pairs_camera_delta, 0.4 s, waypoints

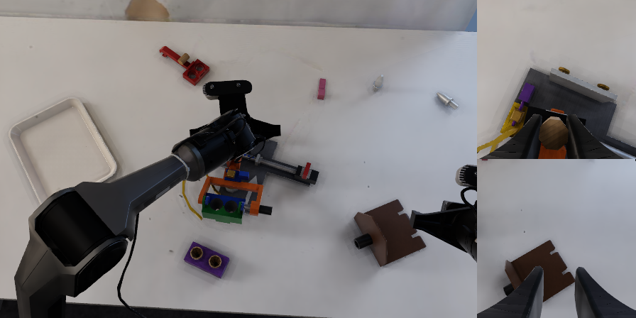R 326 77 646, 13 -21 97, 98 14 -11, 23. L -4 -55 862, 3 -8 100, 100 -5 -3, 19. Camera 873, -2 -43 -90

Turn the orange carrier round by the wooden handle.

R: position x=+0 y=+0 z=+0 grip=-1 | L: position x=-49 y=+9 z=-1 rotation rx=-0.4 ry=-4.0 rz=-5.9 grip=-4
